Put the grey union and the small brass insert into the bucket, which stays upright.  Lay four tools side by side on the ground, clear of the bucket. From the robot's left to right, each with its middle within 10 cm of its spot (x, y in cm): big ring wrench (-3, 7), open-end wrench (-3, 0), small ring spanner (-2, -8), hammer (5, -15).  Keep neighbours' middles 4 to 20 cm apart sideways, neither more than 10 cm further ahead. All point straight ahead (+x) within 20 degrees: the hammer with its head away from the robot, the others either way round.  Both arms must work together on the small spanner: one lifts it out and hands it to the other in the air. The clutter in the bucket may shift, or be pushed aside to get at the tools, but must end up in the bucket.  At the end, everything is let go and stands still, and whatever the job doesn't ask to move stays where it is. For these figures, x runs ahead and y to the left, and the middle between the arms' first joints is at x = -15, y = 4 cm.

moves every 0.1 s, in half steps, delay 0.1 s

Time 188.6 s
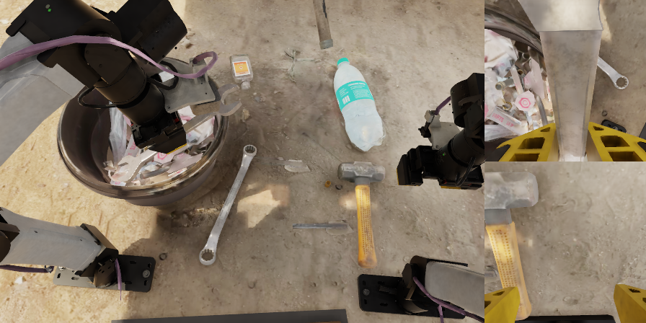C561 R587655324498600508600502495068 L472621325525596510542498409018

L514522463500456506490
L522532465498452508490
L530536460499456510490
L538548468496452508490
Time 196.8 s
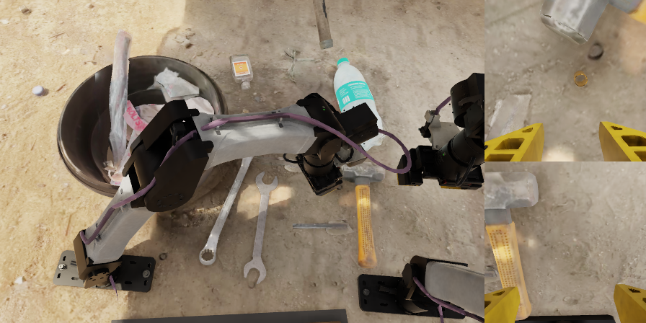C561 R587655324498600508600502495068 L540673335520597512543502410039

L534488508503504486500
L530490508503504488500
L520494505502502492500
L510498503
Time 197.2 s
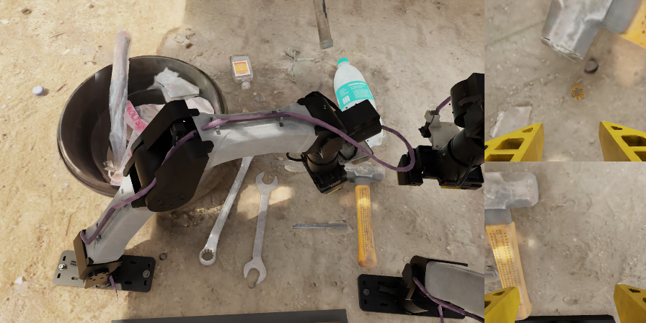C561 R587655324498600508600502495068 L544672336525596513542501409039

hold
hold
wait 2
L506528500
L514558499
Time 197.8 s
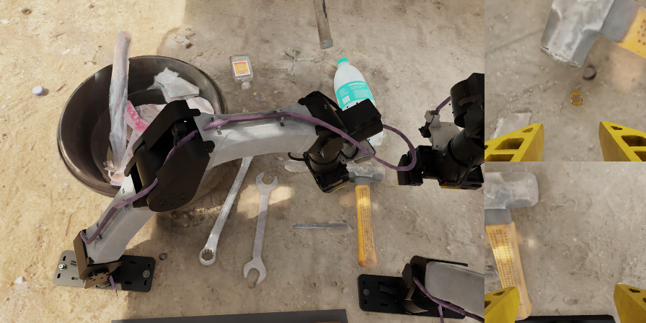C561 R587655324498600508600502495068 L545672336527596513541501409039

L518574497
L514578493
L508556492
L506534494
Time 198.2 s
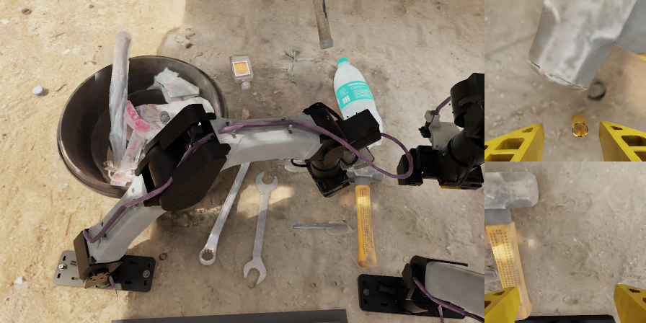C561 R587655324498600508600502495068 L547682337526596512541501409039

L502514494
L498508492
L493508490500500502461
L491506488500500502461
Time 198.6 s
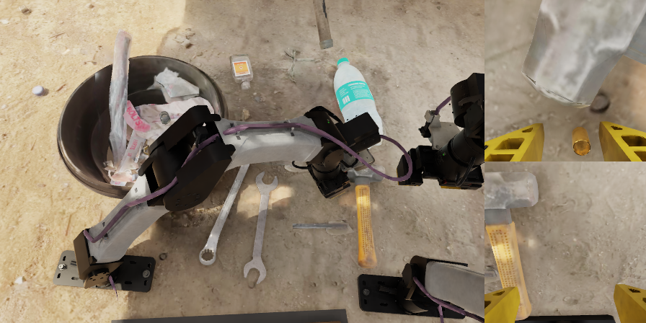C561 R587655324498600508600502495068 L549683338528595513541501409028

L491508488500500504483
L491506488500500504492
L489506489500500504492
L491506488498500504492
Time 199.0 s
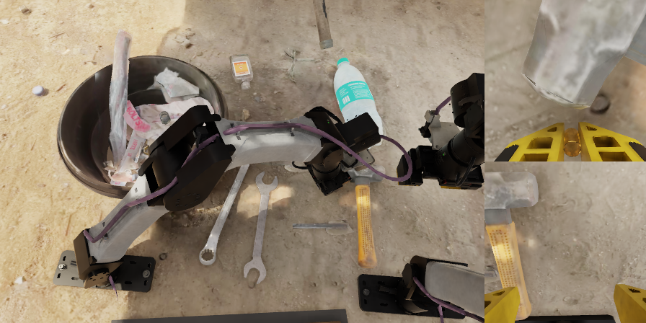C561 R587655324498600508600502495068 L549683338528595513541501409010

L481480489
L473452487
L463426488
L461400490
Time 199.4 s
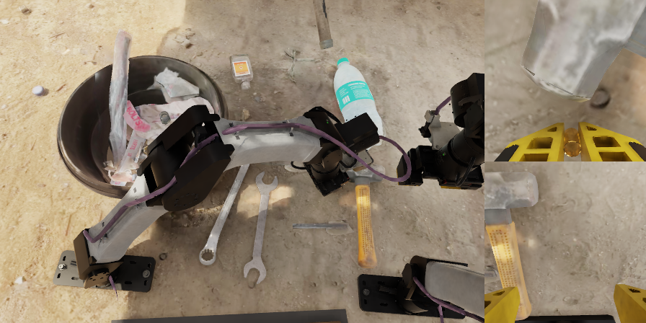C561 R587655324498600508600502495068 L547683337526596512541501409010

L474408495
L486428499
L494454500
L496468502
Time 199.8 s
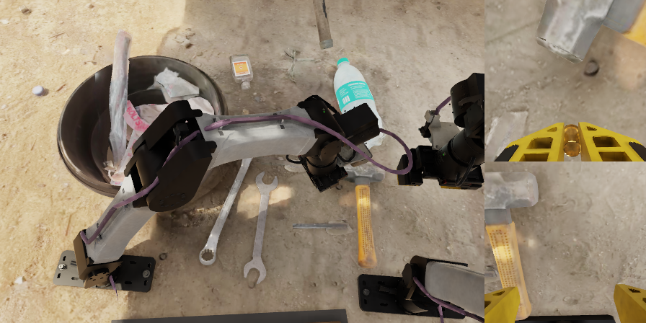C561 R587655324498600508600502495068 L544675336525596512541501409010

L500468502
L502468504504500494492
L504468504504500494492
L504470506504500494492
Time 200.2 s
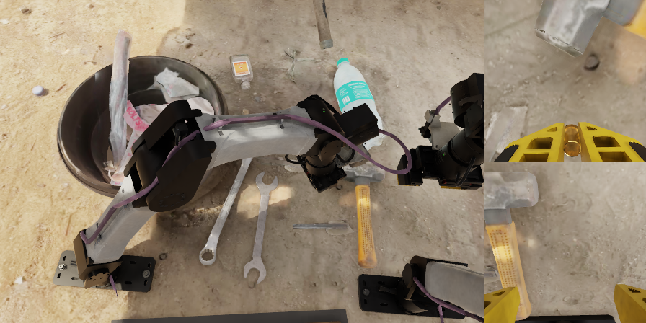C561 R587655324498600508600502495068 L543674335524596511541501409010

L504476504
L502488502
hold
L498506500
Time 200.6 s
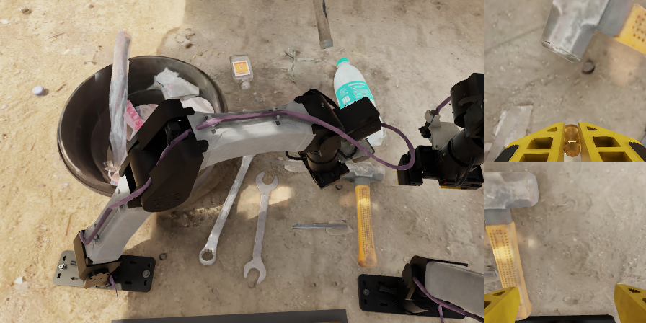C561 R587655324498600508600502495068 L544670336527596513541501409010

L498506500
L500504500
L500504500
L500504500
L500504500
L500504500
L500504500
L500504500
L500504500
L500504500
L500504500
L500504500
L500504500
L476480509500504496492
L453456518502508494492
L421424530503512488492
L410392537507514480492
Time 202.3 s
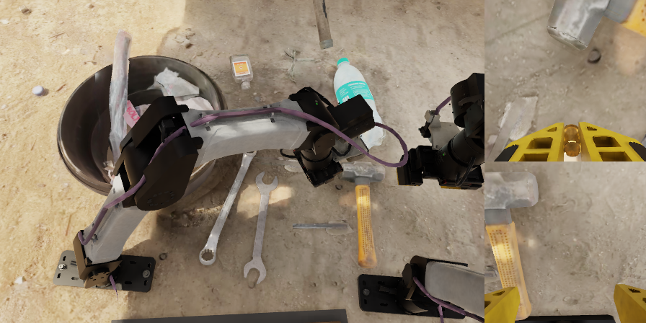C561 R587655324498600508600502495068 L539669337526596512540501408010

L408378537509518476492
L412382533509520476492
L407400527505524480492
L399416521503524484492
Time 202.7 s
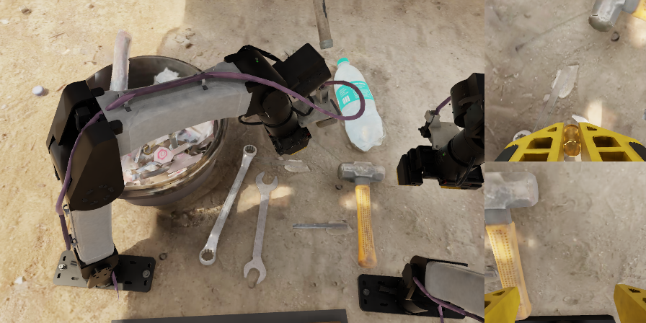C561 R587655324498600508600502495068 L524648345538591516536501407010

L403438513499522488492
L414452504499522490492
L426462498497522490492
L447478491498518492492
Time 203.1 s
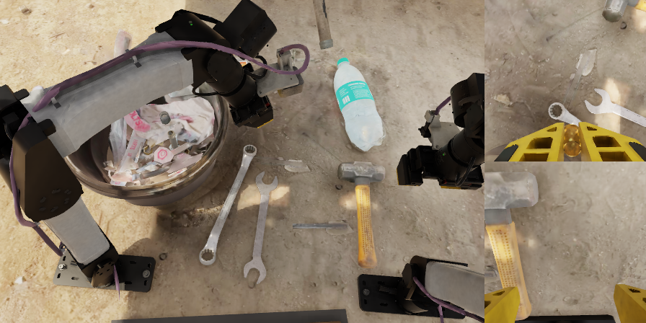C561 R587655324498600508600502495068 L508636351546587516531502405010

L444482493498516492492
L438484495498514492492
L424480500497514490492
L440484497497512490492
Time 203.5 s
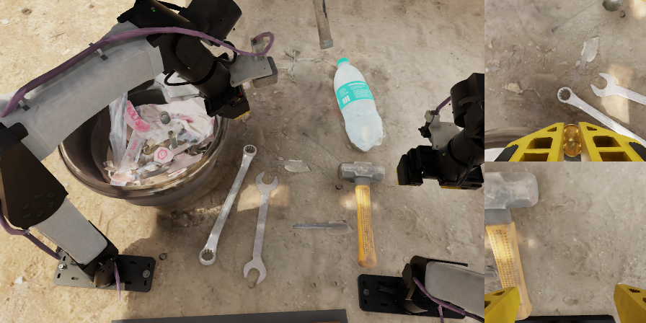C561 R587655324498600508600502495068 L497632353549586515527501404010

L442494495498514492492
L440506495496518494492
L428512500496518496492
L442510499496516496492
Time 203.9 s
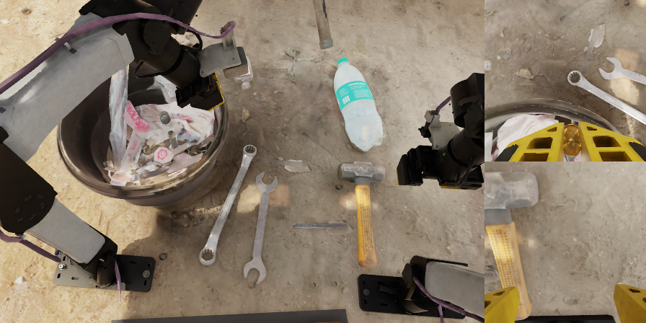C561 R587655324498600508600502495068 L486630356551585514525501403010

L450522499496522500492
L454534500496526504492
L446550509496528508492
L456548510494522506492
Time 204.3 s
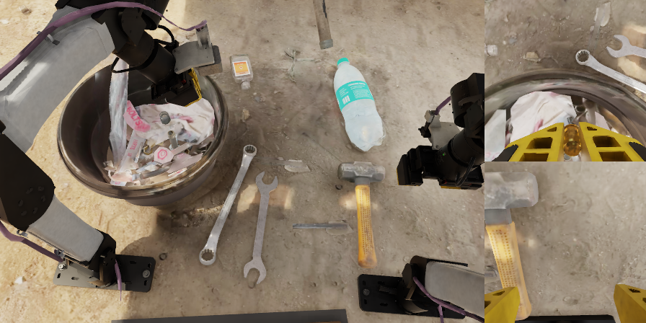C561 R587655324498600508600502495068 L475632359550586512519503402010

L465560512493526510492
L467568512493528514492
L461580520491530518492
L467564516495522514492
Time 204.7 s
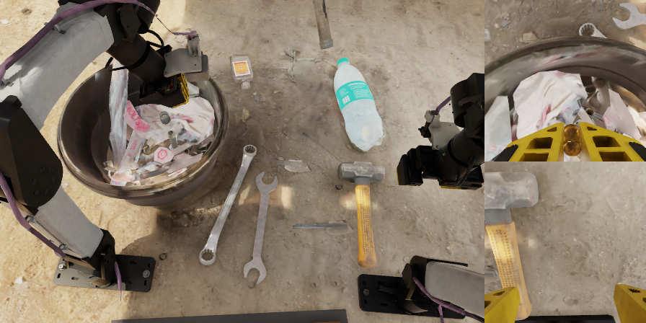C561 R587655324498600508600502495068 L469640363545589505508502400010

L465564518497522516492
L465564520499524518492
L459580526497526522492
L469568520497520516492
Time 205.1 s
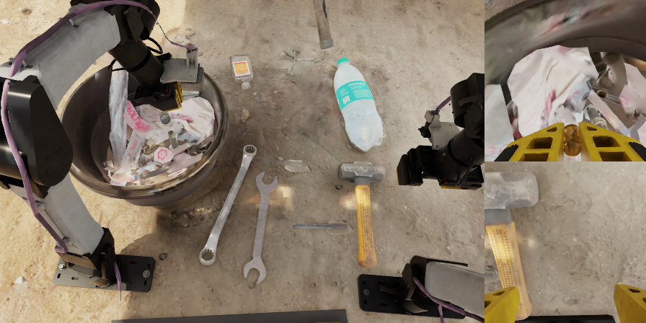C561 R587655324498600508600502495068 L463650366538593500497501400010

L477566515499514512492
L486562509500510506492
L488570503496508504492
L490570501494506504492
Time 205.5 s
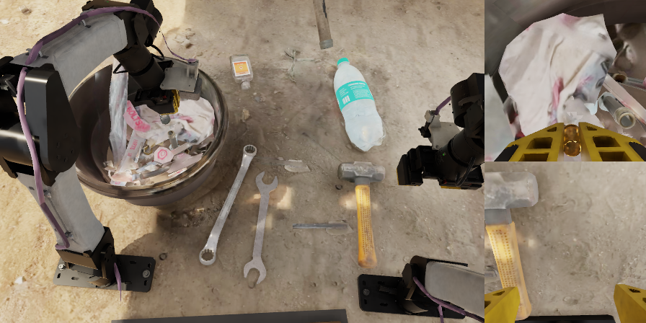C561 R587655324498600508600502495068 L460658369532595499490502400010

L492562500496504502492
L496552498
L498546496
L498542494
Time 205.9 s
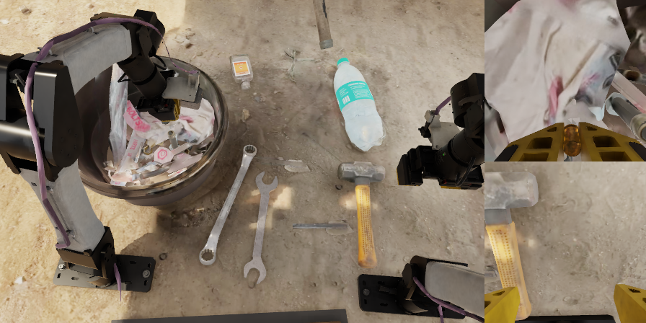C561 R587655324498600508600502495068 L459665370531595498488502401010

L498542492494500500492
L497542490492500500492
L497542490492500500492
L495538490492500500492
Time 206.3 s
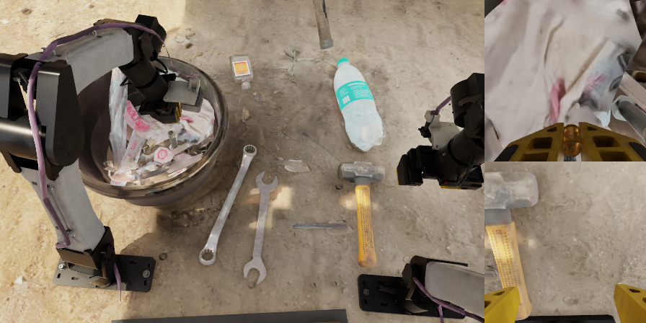C561 R587655324498600508600502495068 L459668370531595499488503401010

L495532488492500500492
L495528488492500500492
L497524488492500500492
L497522486492500500492
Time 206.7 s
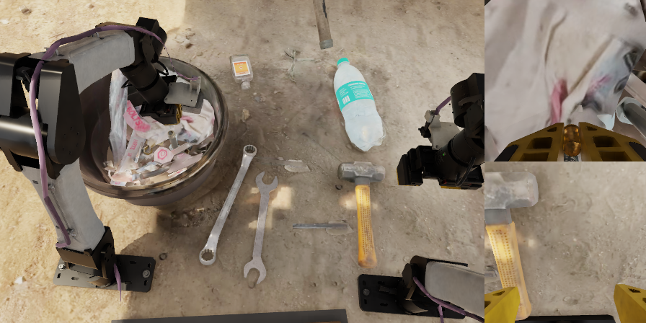C561 R587655324498600508600502495068 L459669371531595499488503401010

L495522484490500503517
L495522484490500503517
L497522484490500501514
L497522484490500501500
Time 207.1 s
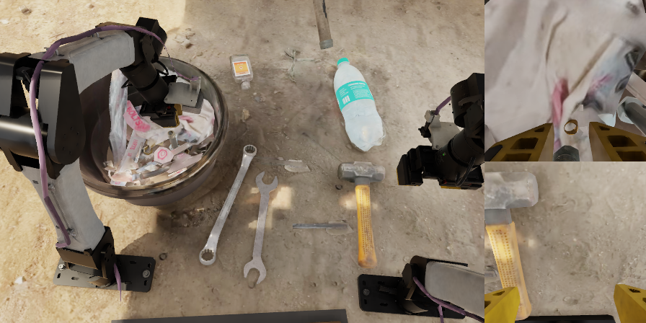C561 R587655324498600508600502495068 L459669371531595500488504401025

L497522484490500501500
L497520486492500500500
L497514488494500500500
L500504494
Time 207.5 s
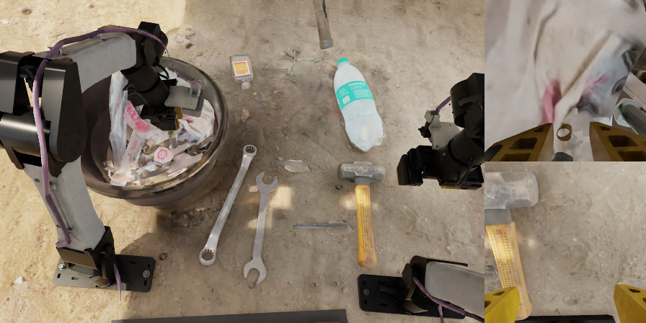C561 R587655324498600508600502495068 L459672369530595497488500401025

hold
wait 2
L502472500
L502446500
L490420505500490502500
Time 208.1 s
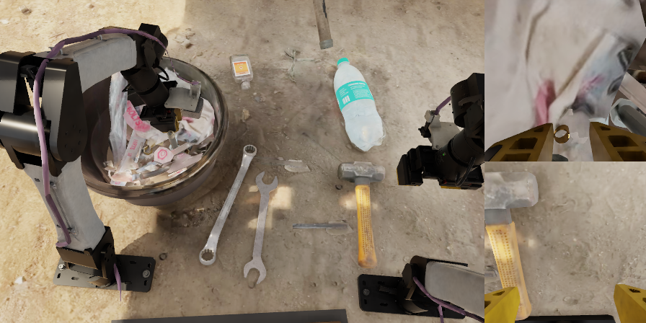C561 R587655324498600508600502495068 L458672369530595495488499401025

L479402511502480504500
L462410494502466508505
L451420474503456514505
L453428448501454518505
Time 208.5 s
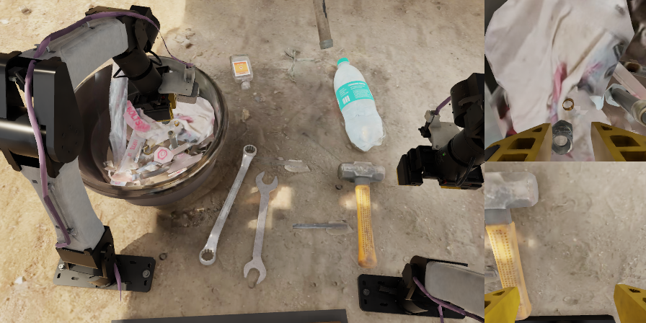C561 R587655324498600508600502495068 L455662370529596498496499400029

L458436430499456518500
L464448428497460518500
L466456424497458518500
L466460422497456520500
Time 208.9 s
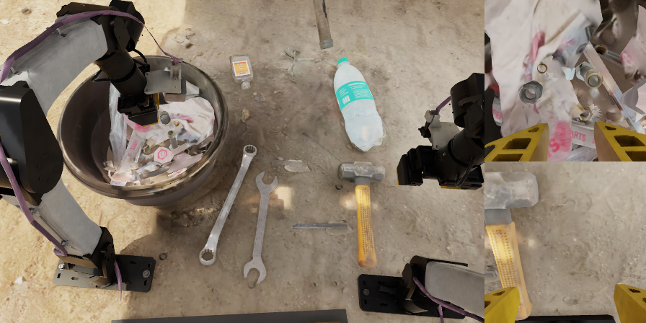C561 R587655324498600508600502495068 L449653361522598502516499401032

L473470439499462516500
L477474441499460516500
L477482439497456518500
L475488433495452520500
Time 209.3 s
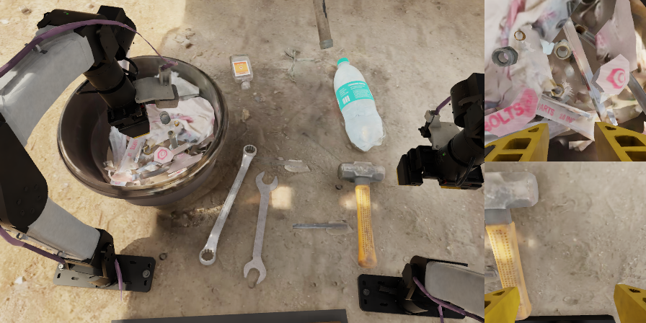C561 R587655324498600508600502495068 L445650351514599503534498406032

L473490433495448520500
L473504441497448520500
L475514449497452518500
L480518459499460516500
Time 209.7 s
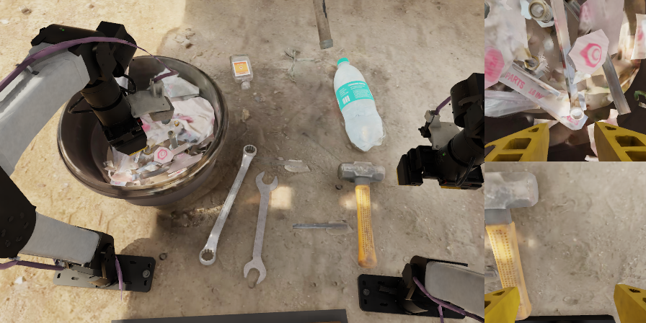C561 R587655324498600508600502495068 L442651341506600500554497416032

L487518479503472512500
L492516492506482508500
L496514504510490505500
L499510510512494503500
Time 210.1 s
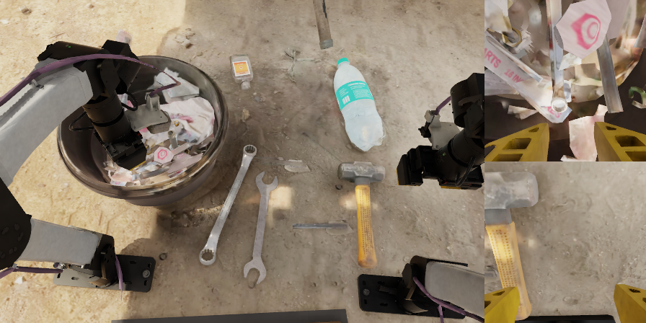C561 R587655324498600508600502495068 L440655336501600495564496423032

L499508512514496503500
L499506512514496503500
L499508512512498503500
L499504512512498503500
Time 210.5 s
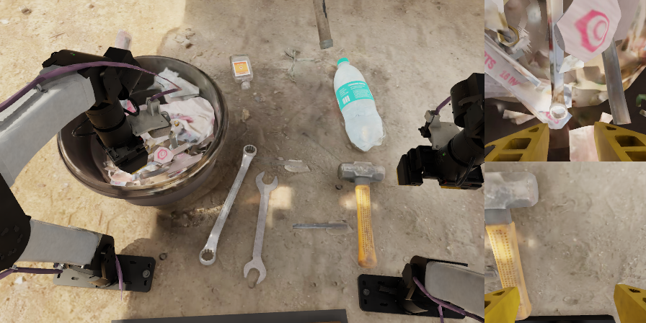C561 R587655324498600508600502495068 L440658336501600496565496424032

L501500512512498503500
L501496512510498503500
L501492512510498503500
L499492510510498501500
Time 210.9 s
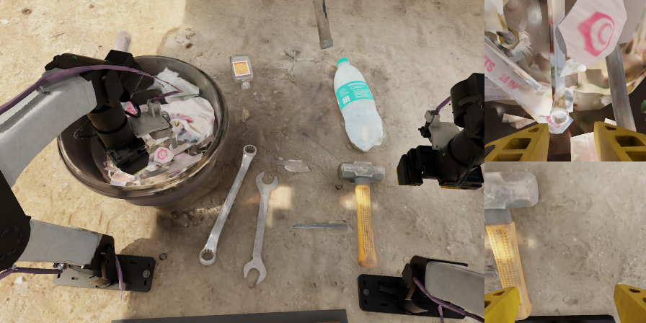C561 R587655324498600508600502495068 L440660336500600496565497424032

L499492510510498501500
L499492510510498501500
L498492508508498504500
L500494504506498502500
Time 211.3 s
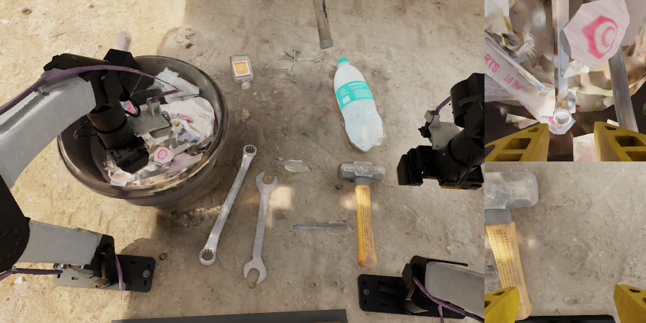C561 R587655324498600508600502495068 L440659337500600499565499424032

hold
hold
hold
hold
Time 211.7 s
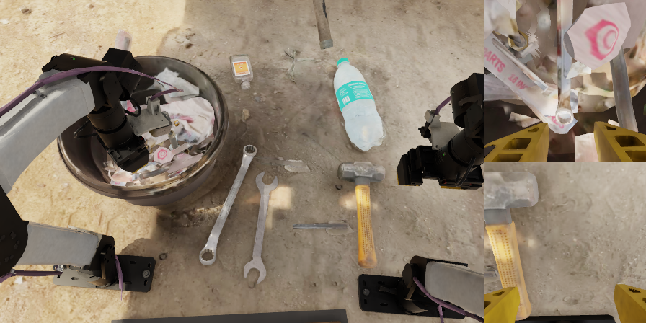C561 R587655324498600508600502495068 L440659337500600501566501425032

hold
L496526498
L490550499500504500500
L488566499
L486564507502506500500
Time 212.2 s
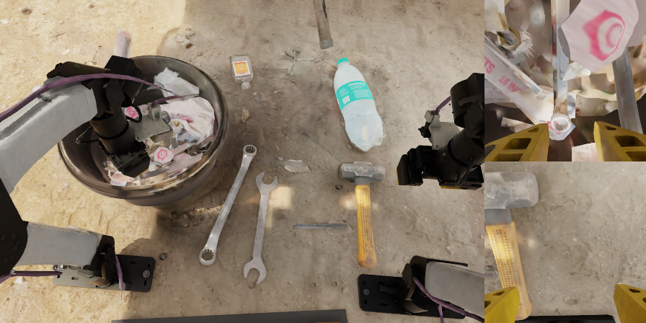C561 R587655324498600508600502495068 L439664335499600499566500425032

L491552512504506498500
L493546514504506498500
L495534514
L497526512
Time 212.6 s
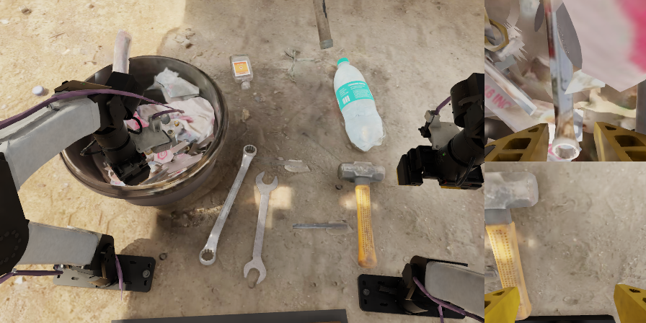C561 R587655324498600508600502495068 L437671335499600500565501424032

L499516510
L498510506
L498504504498502500468
L498502500496502500468
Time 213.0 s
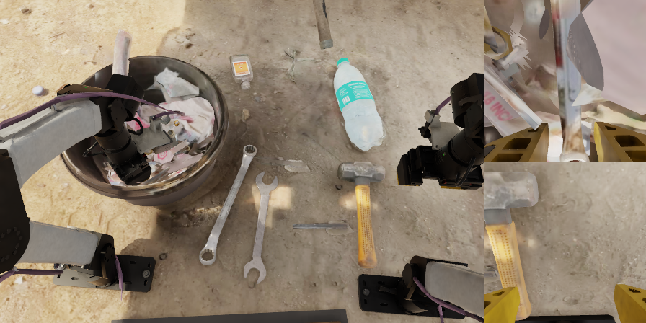C561 R587655324498600508600502495068 L438673337500600502565502424025

L498502498496502500483
L498502498496502500483
L498502498496502500483
hold
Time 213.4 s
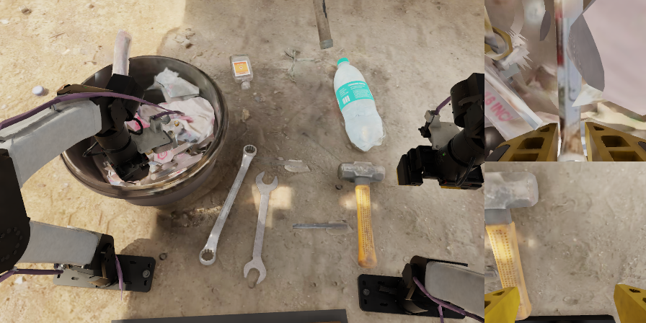C561 R587655324498600508600502495068 L438673337500600502565502424018

L494494496
L492484494
L485466489
L483450485498502498490
L487428489506502492490
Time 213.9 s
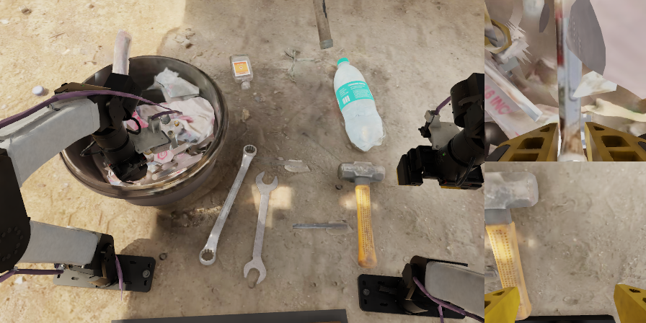C561 R587655324498600508600502495068 L436672336499600500564501424018

L494412492513502485490
L502412496515502481490
L508418496513504477490
L510448495507506482490
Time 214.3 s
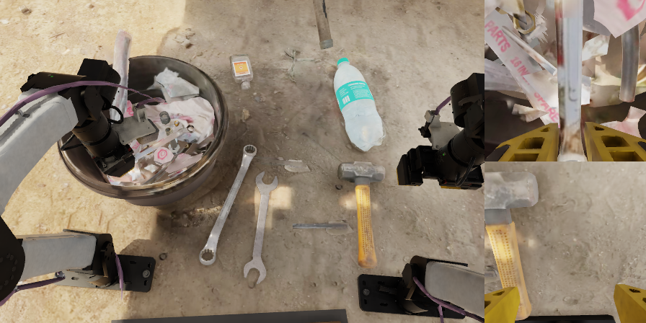C561 R587655324498600508600502495068 L434660335503600507565503424018

L512470495503506488490
L512486495502506492490
L512488499502504492490
L510486503504502492490
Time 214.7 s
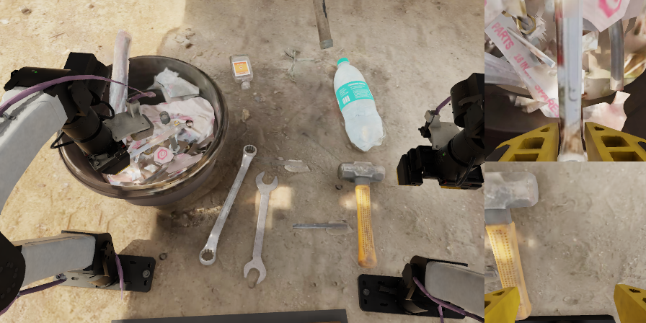C561 R587655324498600508600502495068 L434656334507599508565502424018

L510486505506502492490
L508486506506502494490
L506490506504500496490
L502494504
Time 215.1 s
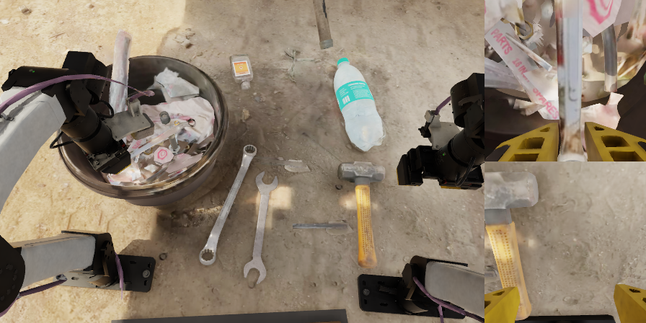C561 R587655324498600508600502495068 L435655334510599509564501423018

hold
hold
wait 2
L510474501508498494490
L520446501513496485490
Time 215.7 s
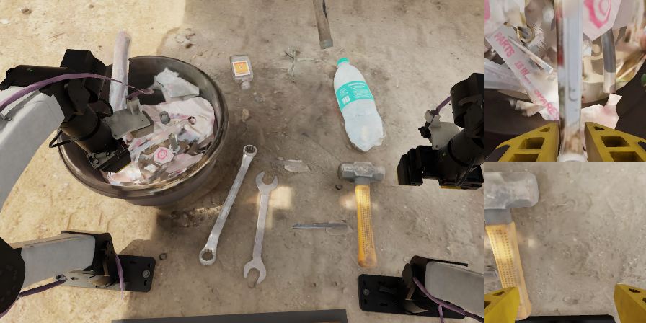C561 R587655324498600508600502495068 L435654335511599509564500423018

L520448501513498485490
R492498500498506500500 L528438499515496481490
R482498503498510500500 L532438492513494479490
R476496503496516502500 L538428492515492475490
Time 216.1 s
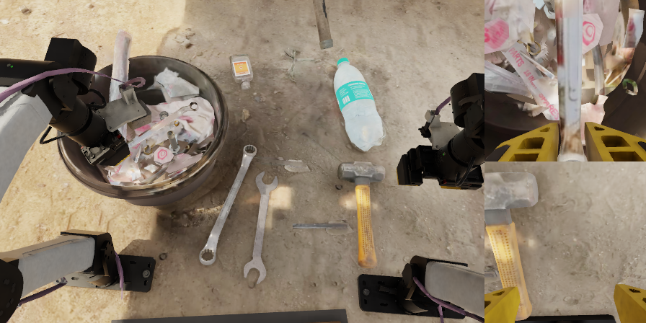C561 R586655324498600508600503494068 L438645335517597518564502423018

R470492506494520502495 L553430481513494477490
R468490506494526502495 L567440471509494480490
R466486508494528502500 L574452464505496484490
R464486506494530504500 L572476458499492490490
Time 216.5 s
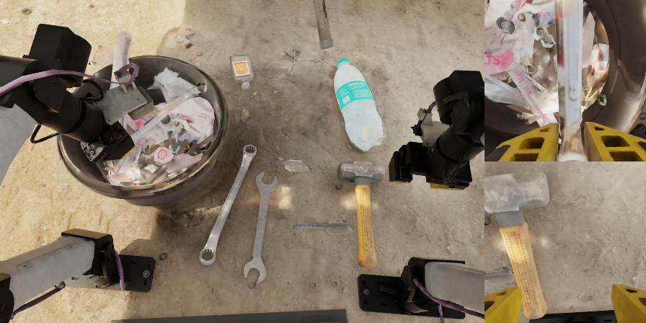C561 R581655325497600505599503487065 L446634333527593526564503423018

R462486506492532504500 L570492456496488498490
R460488506492532504500 L566506457494486504490
R458488506492532504493 L560520463494482508490
R458488504492534504493 L557528471496480508490
